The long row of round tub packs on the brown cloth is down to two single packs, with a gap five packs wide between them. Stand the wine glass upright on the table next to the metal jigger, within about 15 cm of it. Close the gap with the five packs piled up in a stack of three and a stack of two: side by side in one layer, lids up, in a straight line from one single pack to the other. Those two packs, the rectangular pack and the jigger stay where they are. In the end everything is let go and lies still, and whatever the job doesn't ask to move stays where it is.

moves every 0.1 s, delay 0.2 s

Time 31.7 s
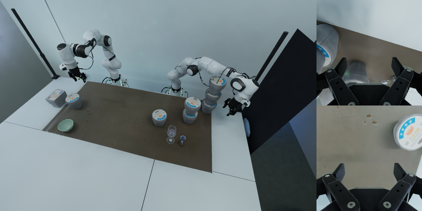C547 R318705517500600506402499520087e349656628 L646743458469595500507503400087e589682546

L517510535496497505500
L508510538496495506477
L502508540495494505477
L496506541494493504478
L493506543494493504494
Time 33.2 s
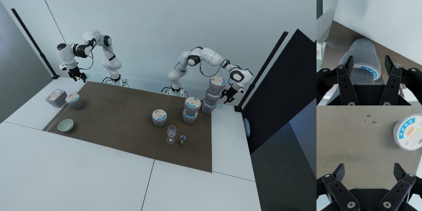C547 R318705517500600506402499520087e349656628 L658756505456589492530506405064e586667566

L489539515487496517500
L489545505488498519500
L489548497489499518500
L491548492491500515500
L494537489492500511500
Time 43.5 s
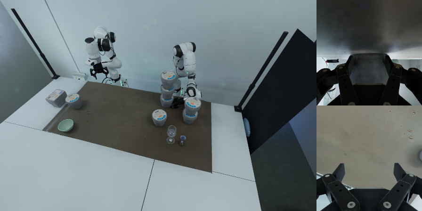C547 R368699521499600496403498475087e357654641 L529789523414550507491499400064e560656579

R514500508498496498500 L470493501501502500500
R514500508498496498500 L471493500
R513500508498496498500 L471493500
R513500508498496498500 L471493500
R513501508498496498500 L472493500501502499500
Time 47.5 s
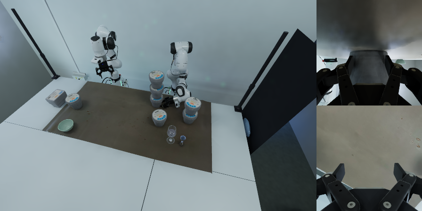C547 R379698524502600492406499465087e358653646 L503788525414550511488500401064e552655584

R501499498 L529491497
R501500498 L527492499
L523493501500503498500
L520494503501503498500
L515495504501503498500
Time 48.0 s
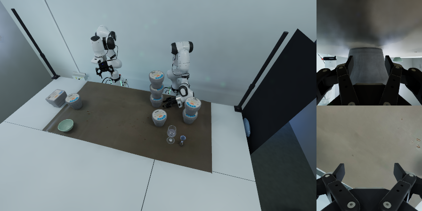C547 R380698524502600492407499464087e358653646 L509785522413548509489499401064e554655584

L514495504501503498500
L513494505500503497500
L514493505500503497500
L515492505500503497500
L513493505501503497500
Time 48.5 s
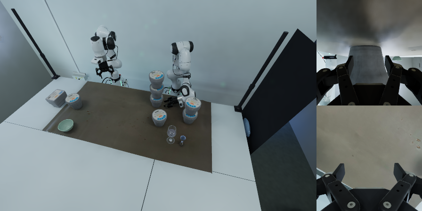C547 R380698523502600492407499464087e358653645 L512783522413548509489499401064e555655585

L512496505501503497500
L510498505501503497500
L509500505500503498500
L509500506500503498500
L509500506500503498500
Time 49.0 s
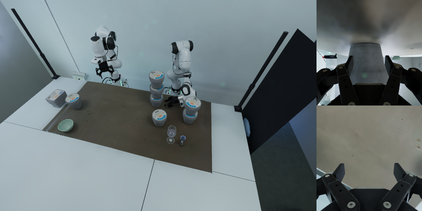C547 R380698523502600493407499464087e358653645 L514781521413548509489499401064e555655587

L507500504500503498500
L505500502
L502500501
hold
hold
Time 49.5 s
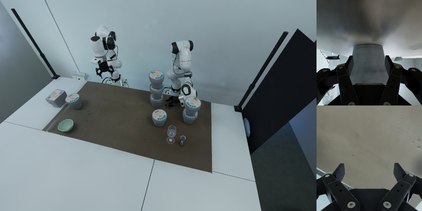C547 R380698523502600493406500465087e358653645 L516781522414550511487499401064e555655588

hold
R506498501500498500500 L498495502
R513497502500496500500 L497489503500500499500
R526496503499493500500 L496478504500500497500
R536495503499490499500 L496469505499501495500
R543495503498488499500 L495461505498502493500
R546495502498487498500 L495457505497502491500
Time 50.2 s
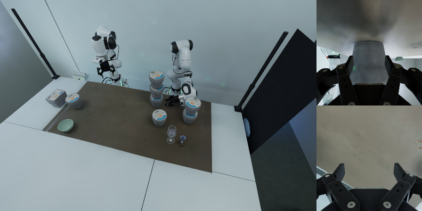C547 R384697524502600492408499462087e359653645 L516778523414550512486501401064e554655592

R546496501497486498500 L495456504497503490500
R546496499497485498500 L495455503497503489500
R547497498497485497500 L496455500497504489500
R548497496497485497500 L496454498497505489500
R548497496496485496500 L496455496497505489500
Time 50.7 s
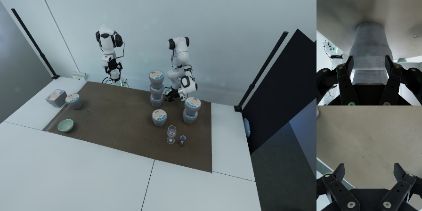C547 R401695528504599490414499449087e360654646 L515762523420559514483501401064e549656611

R547497495496485496500 L496455494497506489500
R547497496496485496500 L496455493496506489500
R547497496496485496500 L496455492496506489500
R547497496497485496500 L496455491496506489524
R547498496497485496500 L496455491497506489524
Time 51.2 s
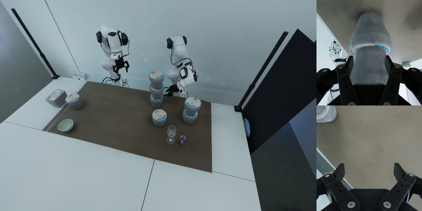C547 R418693530509599488423499436087e361654644 L516744522431570516477500403064e545659623

R548498496497485496500 L496454491497507489523
R548497495497485496500 L496454491497507489510
R549497496497485495500 L495454491497507490500
R549497496497485495500 L495454491496507490500
R549497496497485494500 L494455492496506490500
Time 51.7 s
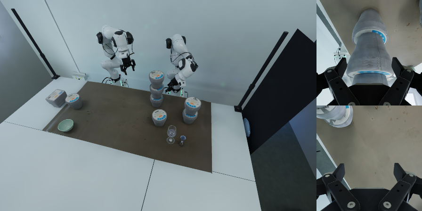C547 R435692532514598486434499425087e363654641 L516727520443580517472500404088e544661627

R550497497497485494500 L494455492496506489500
R550497497497485494500 L493455493496506489500
R550497497497486494500 L493455493496506489500
R537498496497489495500 L493468493498505493500
R534498495497490495500 L492472493498505494500
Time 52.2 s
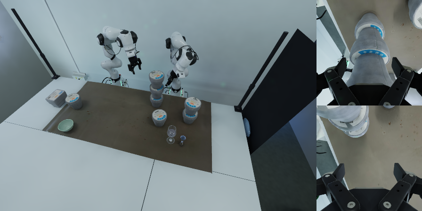C547 R451690534521597486446499416087e365655636 L517709519456589514467499406088e543661627

R531498495497490495500 L492477493499505495500
R531498496498490496500 L492478493499505495500
R526498496498492496500 L492483493500505496500
R524499495498493496500 L491486492501504496500
R521499493498493496500 L491489492501504497500
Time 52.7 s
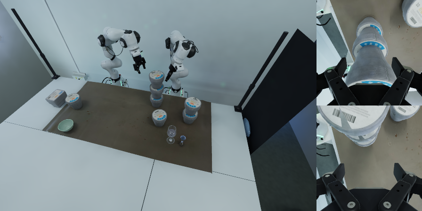C547 R462689536526596486455499411087e367655633 L517697519466593511466498406088e542661627

R519500494498494497500 L491491492501504498500
R517499494498494497500 L491492491502504498500
R517499494498494497500 L491493491502504499500
R516499494498495497500 L491493491502504499500
R515500494498495497500 L491494491502504499500
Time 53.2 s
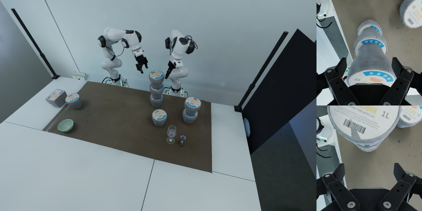C547 R468689536529595486459499409087e368656631 L516692520470595509466498406088e542661627

R514500494498495497500 L491495491502504499500
R512501493499496497500 L492498490502504499500
R509500493499496497500 L492501490503505500500
R508500493499497498500 L492503489503505501500
R507500493499497498500 L492504489503505501500
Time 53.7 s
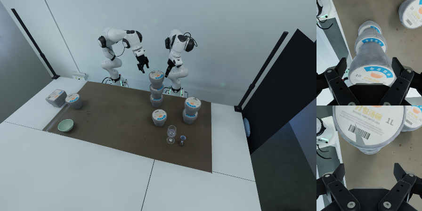C547 R471689537530594486461499408087e369656630 L516689521473596507466497406088e542661626

R507500493499497498500 L492504489503504501500
R507501493499497498500 L492503489503504501500
R506501494499497498500 L492503490503504501500
R504501496 L495503492502503501500
R502500498 L497502494
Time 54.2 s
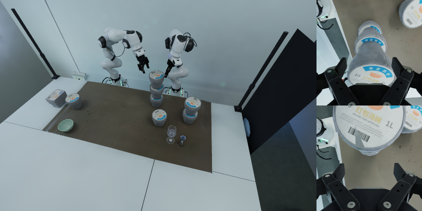C547 R472689536532594486463499407087e369657629 L515689520473596509464498407088e542660625

L500501498
hold
R499499501 L502499503
R498500501 L502499503
R498500501 L502500503
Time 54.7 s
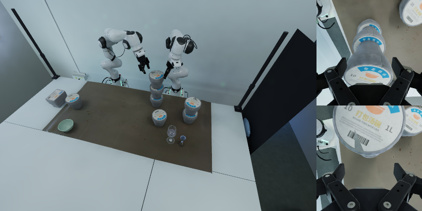C547 R473689535533593487464499407087e369657628 L514690517473595512462501407088e544659621

R498500500 L502500504
R498500500 L501500504
R498500500 L501500504
R498500500 L501500504
R498500501 L501501503
R498500501 L501502502
R498500501 L501503501
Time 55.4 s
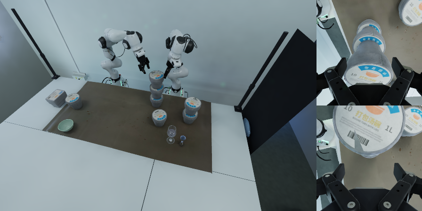C547 R473689535533593487464499407087e369657628 L514689518473596511462500407088e543659621

R499500501 L501504501
R499500501 L501504500
R499500501 L500503500
R498500501
R498500501
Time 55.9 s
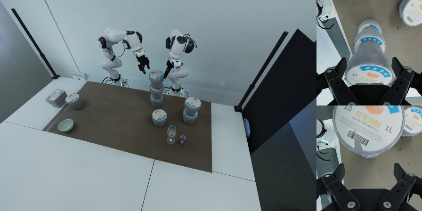C547 R473689535533593487464499407087e369657628 L514689518473596511462500407088e543659622

R498500501
R499500501 L500499498
R499500501 L500499498
R499500501 L500500498
R499500501 L500500498
R499502503500503501500 L499501496500502500500
R500503504501505503500 L498503495500505500500
R503514505501507504500 L495514495500507500500
R505526504502508505500 L492525495500508500500
R507535500500507505500 L489535496501506500500
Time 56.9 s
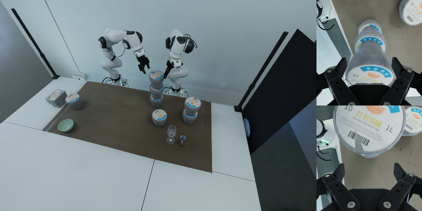C547 R473689535533594487463500407087e369657628 L514690518473596511460499408088e543659622

R508540496500505504500 L488539499501504499500
R511539492498504502500 L486538503
R514537490498503501500 L485534506
R518530488498503501500 L482526510
R521525487498502501500 L480519512
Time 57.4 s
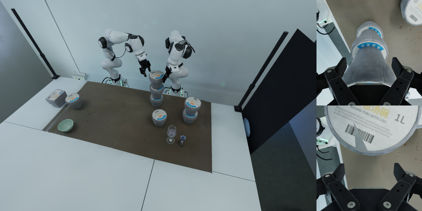C547 R474700537529595488459501409087e370657628 L512702517474596513455500411088e543660623

R525516485 L477510512
R527510484 L475503512
R525505485 L477499510500499503500
R523501486 L479496508500498503500
R519497487 L483493505501497503500
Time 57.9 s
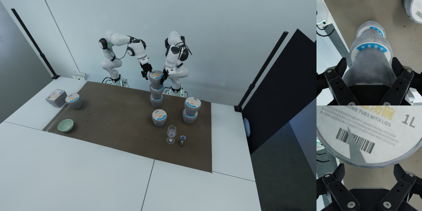C547 R478706535528595487459500409087e371658625 L508708520477596513453500412088e542661627

R515494489 L485490504501497503500
R513489491 L486485503501498503500
R511485492 L486480503501498503500
R511478492 L487471503501498503500
R511473491 L488463503502498503500
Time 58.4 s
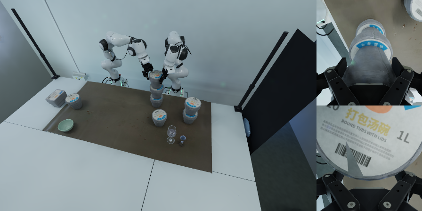C547 R480704534529595487459500409087e372659623 L506707521477596512453500412088e542662628

R512473491 L489461504503498503500
R513475491 L490462503503499503500
R513485490 L490472503504499502500
R513493489 L490480502505499502500
R513499489 L490487501505499502500
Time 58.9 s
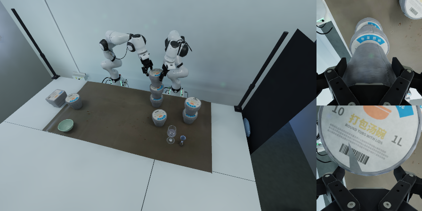C547 R479695535528595487459499409087e373659622 L506699521476597509454497411088e542662628

R514502489 L490490501505500502500
R514502489 L490490501505500502500
R513501489 L490490501505500502500
R513500490 L490490501505500502500
R512498490 L490491500504500502500
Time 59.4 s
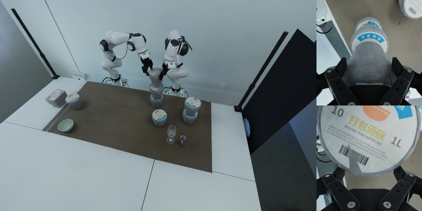C547 R480694534527595487459499409087e373660621 L506697521475596509455497411088e542661627

R511497491 L489493501503500501500
R510496493499501497500 L489495503
R509495495499501497500 L489496505
R509494496499501497500 L490496506
R509494496499501497500 L490497506
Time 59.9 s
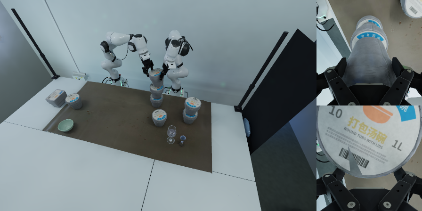C547 R480695533526596487458499409087e375661618 L506695520474596512455499411088e543660624

R509494496499501497500 L490497506
R509494495498500497500 L490497505
R509494495498500497500 L490497505
R509494495498500497500 L490498505
R509494495498500497500 L490498505
R509495495498500497500 L490498505
R503494491499500497500 L484497502
R497493488 L478497498
R485493481499501498500 L466496491
R475492475 L456496484500501500500
R467492470499500498500 L448498479
R463492468 L443499477
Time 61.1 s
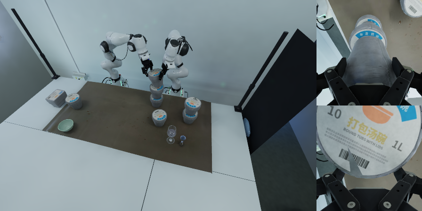C547 R478696531524596488456499410087e374661618 L504695519475596512456500410088e543659621

R463493470499500497500 L442502478501503501500
R463494471499501497500 L443503479501503501500
R464497473499501496500 L444506480501503501500
R465501474499501496500 L445509482
R466506475499500496500 L446514483500503499500
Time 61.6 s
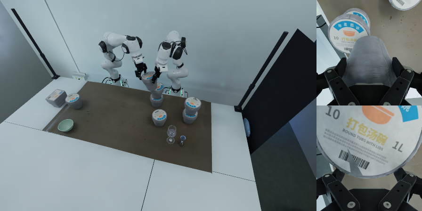C547 R463697521520597489456499410088e372661616 L489696508476596512455499411088e542656610

R467511476498500496500 L447518484500503499500
R469516478498500496500 L449522485499503499500
R471520478497501495500 L451525486499503499500
R473523479497500495500 L453527487
R473525480497500495500 L453529488
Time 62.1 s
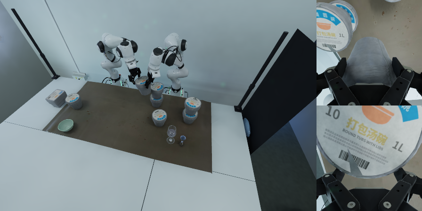C547 R449703512518598491456500410088e369661615 L475703499477597512455500411088e542655597

R473526481496500495500 L453530489
R474527482496500495500 L454531490
R474528482496499494500 L454532491500502502500
R474529483496499494500 L454533492
R474529483496499494500 L455533492500501502500
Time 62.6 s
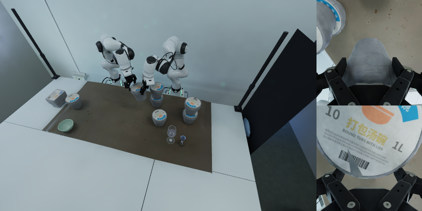C547 R439716505517598492456500410088e366661614 L465715492478597511455501411088e542656586

R475530484496499494500 L455534492
R476530484496499494500 L456534493500501502500
R477530483496499494500 L457535492500501503500
R478530483496499494500 L458535491499500503500
R479531482496499493500 L459536490499500503500
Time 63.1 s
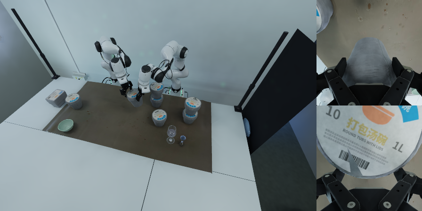C547 R429730499518598492458500409088e364661613 L455729487478597512457501410088e541658575

R480532481496499493500 L461536490499500503500
R481533481496499493500 L461537489499500503500
R482533481496499493500 L462537489499500503500
R482533482497499493500 L463536489499500503500
R484532483497499494500 L465536490499500503500
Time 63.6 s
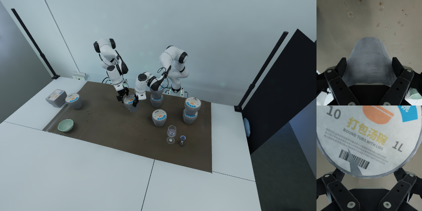C547 R420744494520598491460500408088e362662610 L446744482476596513459502409088e540662564

R485532484497499494500 L467536491498501503500
R491531487496500494500 L472535493498501503500
R495530490496500494500 L477534495497501503500
R498526493496501495500 L481530498497502502500
R501523496497501495500 L484527500497502502500
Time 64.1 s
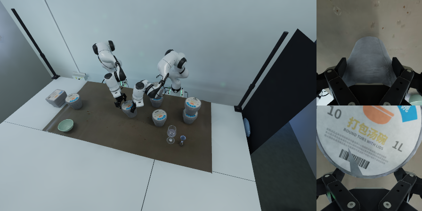C547 R413759490521597492462500408088e360665605 L440759479475596514461503408088e538668554

R502518497497500495500 L486523501496502502500
R502515497497500496500 L487520502496501502500
R502511497497500496500 L488516502495501502500
R501512499498500496500 L487517503495502502500
R501513500498500496500 L487517504496502502500
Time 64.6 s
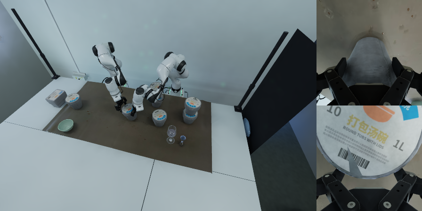C547 R412769488522597491462500408088e360667601 L439769477475596515461504408088e536671549

R501514501498500496500 L487517504496502502500
R500512501498501496500 L487514503496502502500
R500509501498501496500 L487511503496502502500
R498505502498501496500 L491507502496502502500
R495502503499501497500 L495504500496502502500
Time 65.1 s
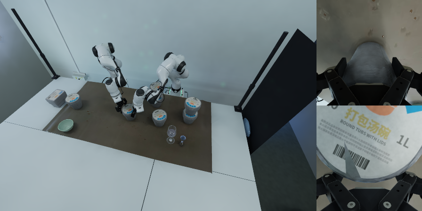C547 R413773488523597490462499407088e360668600 L438773478474595515461504408088e536672548

R493500505499500497500 L497503499496502502500
R491500505499500497500 L498503498496502502500
R490500506499500497500 L499503498496502502500
R490500506 L499503498496502502500
R490500506 L499502498496502502500
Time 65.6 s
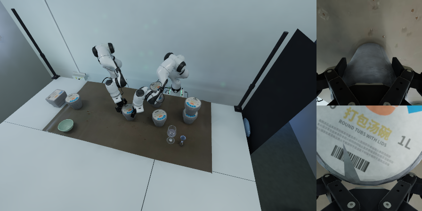C547 R413774488524597490462499408088e360668600 L438774478474595515461504408088e536672548

R490500506 L499502498496502502500
R490500506 L499502498496503502500
R490499506 L499501498496502501500
R491497506 L500500499497502501500
R493495506 L502498500
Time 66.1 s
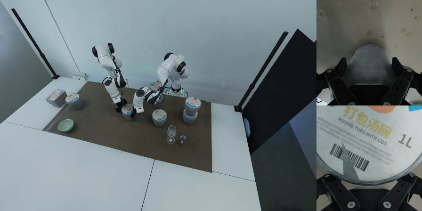C547 R412775488526596489462500407088e360668600 L438775477473595514460502408088e536672548

R496494505 L503498500
R498495504 L504497500
R500497502 L504497500
L504497500
L504497500
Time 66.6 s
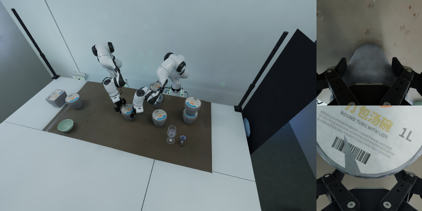C547 R410774489526596488462499408088e359667602 L437775477472595512459500409088e536672548

R501502499 L504498500
R501502499 L504498500
R501502499 L503499500
R501502499
R501502499
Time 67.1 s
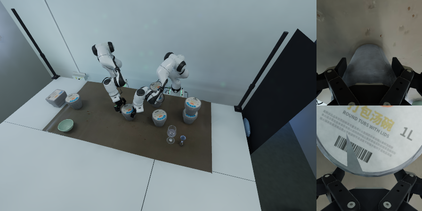C547 R410774490526596488462499408088e359666602 L438775477472595512459499409088e536672549

R501502499
R501502499
R501502499
R497498500 L504497499
R493495502 L508494497
R490489503 L510489496
R489484504 L511484496
R489474505 L509477497
R491466506 L506471498
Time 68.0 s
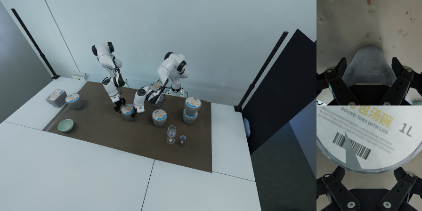C547 R409774490526596489461500408088e359666603 L440773476473596511459499409088e537671550

R492457506 L503463499
R494452506 L501457499
R498452507 L501452501502499502500
R503454508 L503450503502498501500
R510460511500500501500 L507450506501496500500
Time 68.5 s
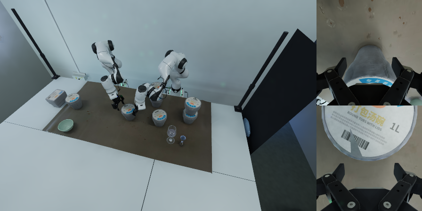C547 R406763491526596489461500408088e358663607 L444764475475596510459499409088e539668554

R516466514 L511451508501494500500
R521472517500502502500 L515452511501492499500
R524476518500503503500 L518453513500490498500
R526478520500503504500 L521456515500490498500
R526478521500503504500 L524458517500489498500
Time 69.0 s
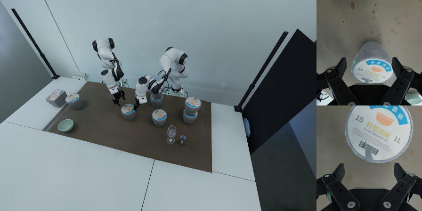C547 R411751495526596490462501407088e359661613 L449747477478597508462499407088e540663563

R525478522500503505500 L528463520501490500500
R525478522499503505500 L531467522502490501500
R525478522499503505500 L534471524502491503500
R526478523498503504500 L535474526502492504500
R527478523498503504500 L536477527502494506500
